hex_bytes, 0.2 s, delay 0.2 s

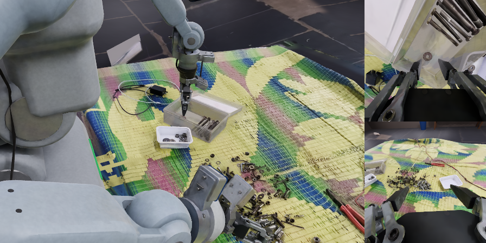R 142 575 470, 61 59 53, 65 2 -76, 101. L 2 752 1111, -8 100 -3, 6 -2 -100, 42. Camera 809, 0 59 81, 100 0 0

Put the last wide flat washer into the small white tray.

8008008008008008000008078038447FE7FA81B91B
